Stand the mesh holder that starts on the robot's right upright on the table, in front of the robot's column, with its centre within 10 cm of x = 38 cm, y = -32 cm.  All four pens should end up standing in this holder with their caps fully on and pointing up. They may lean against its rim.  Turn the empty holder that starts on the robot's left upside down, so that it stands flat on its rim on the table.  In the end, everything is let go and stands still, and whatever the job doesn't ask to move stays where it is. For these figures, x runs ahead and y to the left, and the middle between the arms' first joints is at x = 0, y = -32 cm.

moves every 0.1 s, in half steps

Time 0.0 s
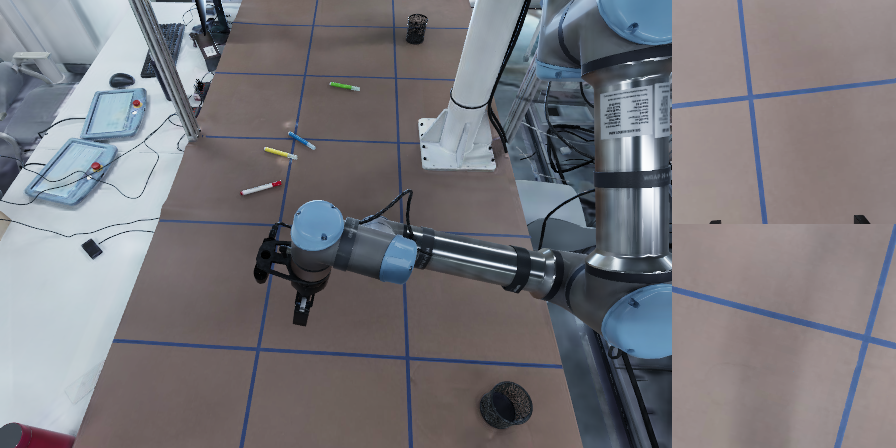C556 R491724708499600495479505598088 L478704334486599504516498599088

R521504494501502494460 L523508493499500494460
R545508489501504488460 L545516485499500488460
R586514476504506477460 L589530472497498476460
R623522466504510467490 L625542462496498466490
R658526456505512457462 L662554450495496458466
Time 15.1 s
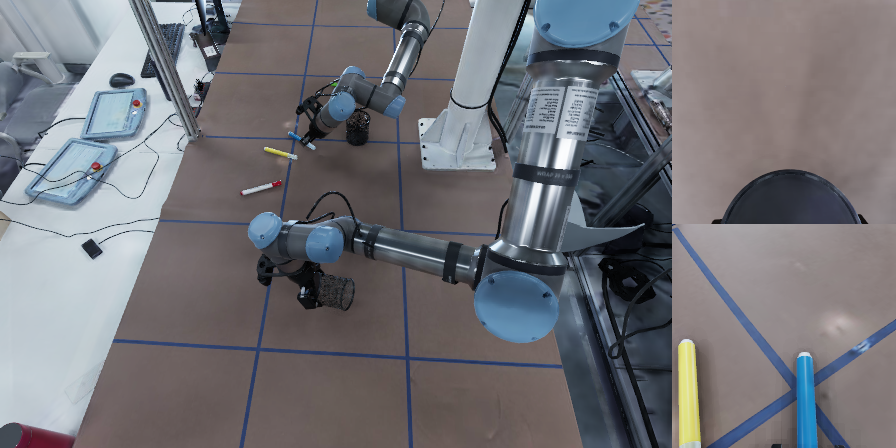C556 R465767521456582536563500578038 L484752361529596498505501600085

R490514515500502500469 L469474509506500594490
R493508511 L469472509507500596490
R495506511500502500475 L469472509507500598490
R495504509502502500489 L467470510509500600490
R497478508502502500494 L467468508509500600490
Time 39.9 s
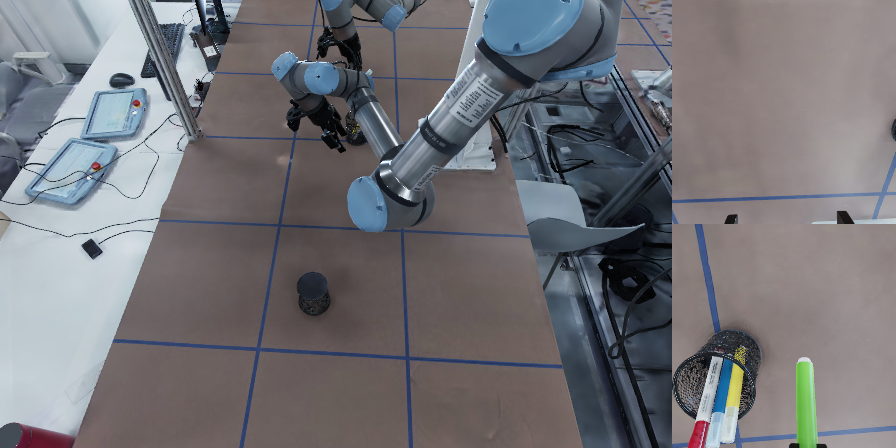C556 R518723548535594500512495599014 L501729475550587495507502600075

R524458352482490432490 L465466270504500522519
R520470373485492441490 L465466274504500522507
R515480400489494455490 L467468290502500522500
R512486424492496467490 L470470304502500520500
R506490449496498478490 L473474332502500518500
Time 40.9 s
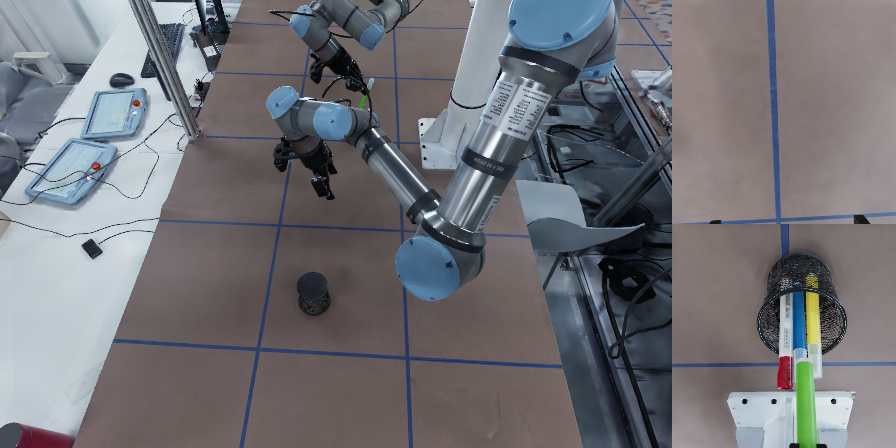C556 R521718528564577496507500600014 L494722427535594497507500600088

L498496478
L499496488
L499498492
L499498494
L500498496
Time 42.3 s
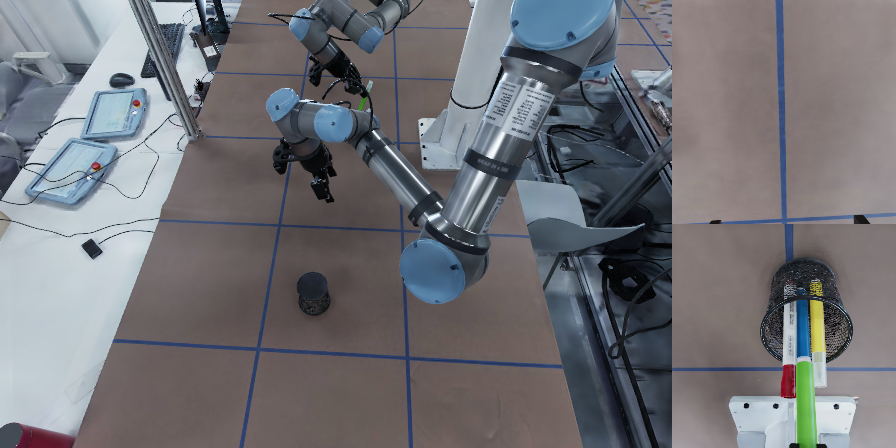C556 R520722527564577495507500600014 L493722425534594497507500600088

R464624506502500500490
R460634506
R465628508
R467618508
R475594507
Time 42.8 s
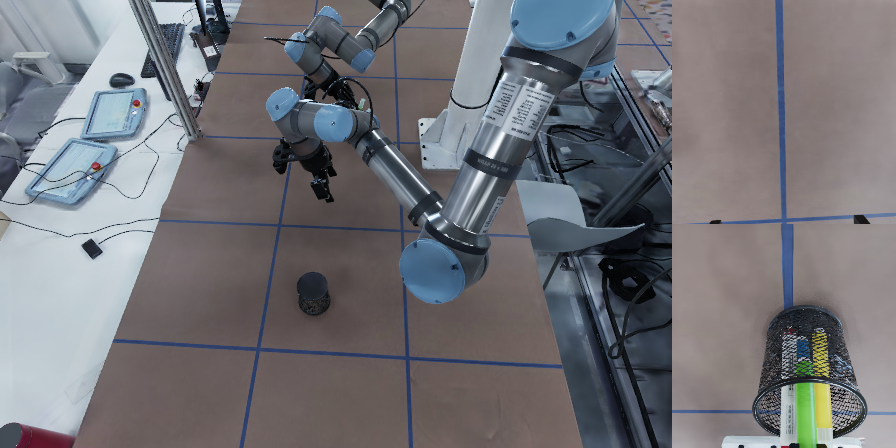C556 R514740528564577496507500600014 L493722425534594497507500600088

R481574506504500500490
R487550506502500500514
R492530503502500500510
R496516500502500500510
R498508500500500500510
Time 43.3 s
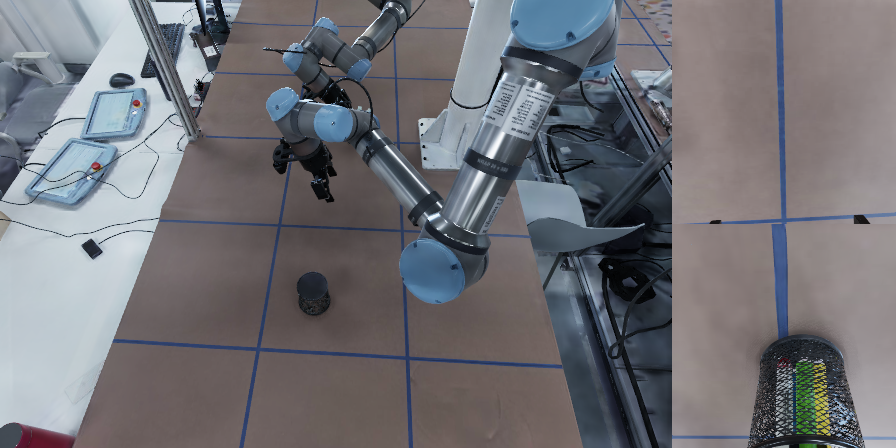C556 R512747529564577497507499600020 L493722425534594497507500600088

R490486499500500500509
R482464500
R462432502
R442404504
R424392506
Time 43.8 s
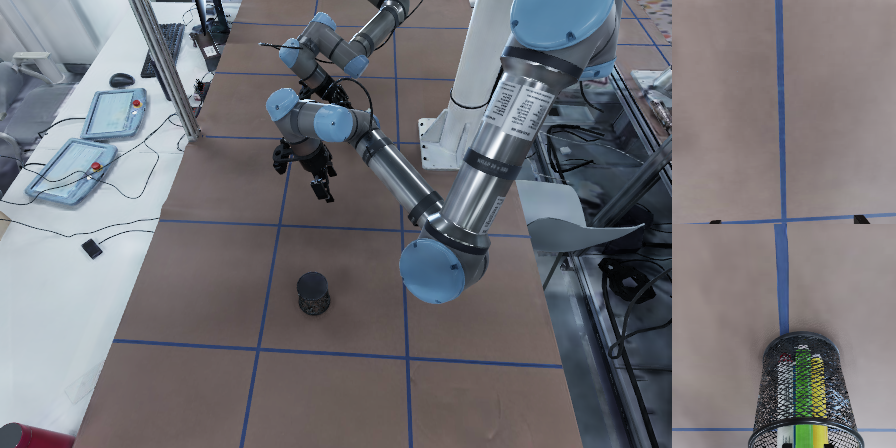C556 R509741529564577497506499600024 L493722425534594497507500600088

R414388505
R414400507500502500540
R418414507500502500540
R432432505500502500540
R446448506500500500540
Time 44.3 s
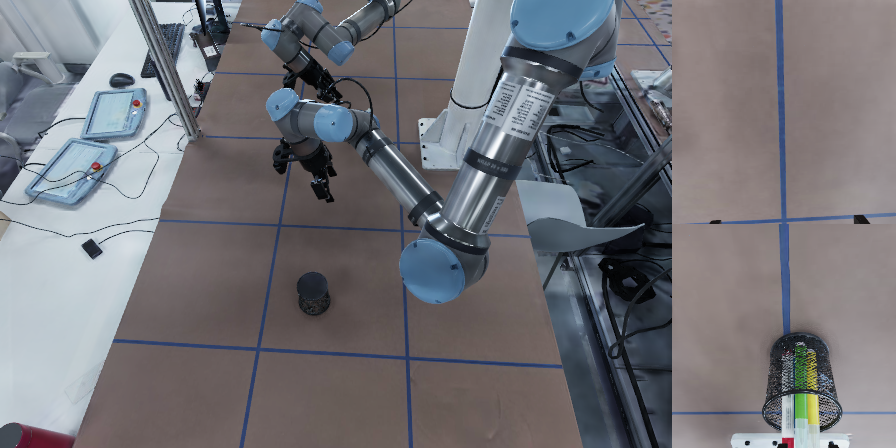C556 R497728529564577497507499600037 L493722425534594497507500600088

R462464504500500500540
R476478503500500500540
R486486504500500500530
R490492503500500500525
R494494503500502500522
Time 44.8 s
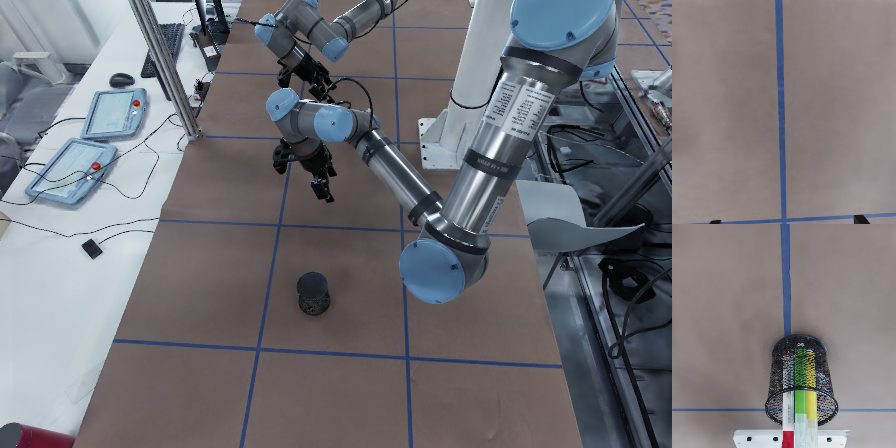C556 R494724530564577497506499600080 L493722425534594497507500600088

R494496503500502500513
R496496502
hold
hold
hold
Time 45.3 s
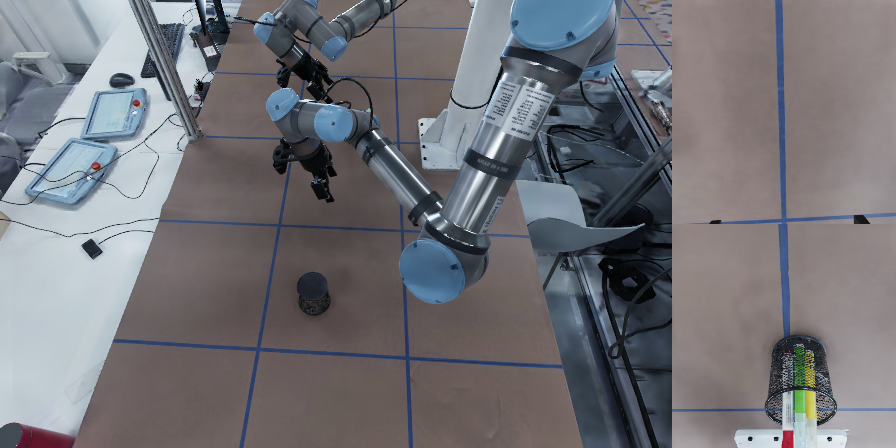C556 R493724530564577496507499600088 L493722425534594497507500600088

hold
hold
hold
hold
hold
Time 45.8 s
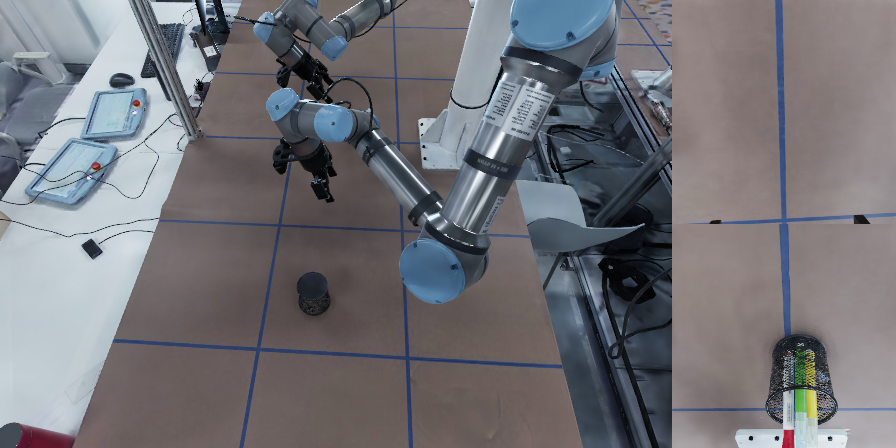C556 R494724530564577496507499600088 L493722425534594497507500600088

hold
hold
hold
hold
hold
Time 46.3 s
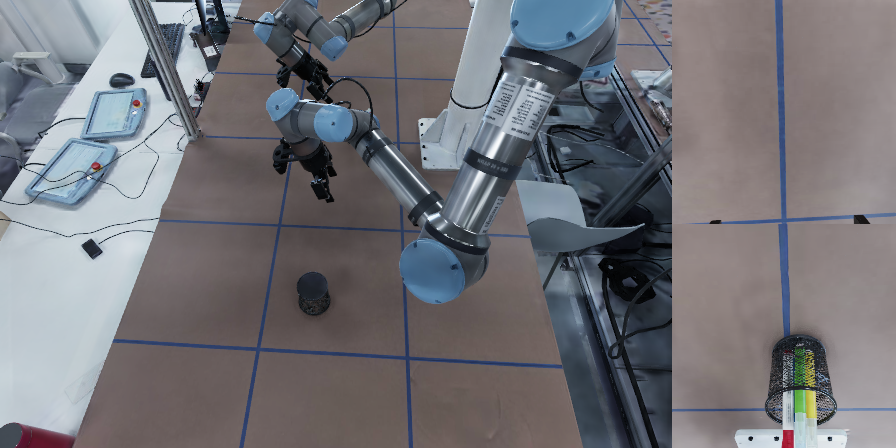C556 R494724530564577496507499600088 L493722425534594497507500600088

done
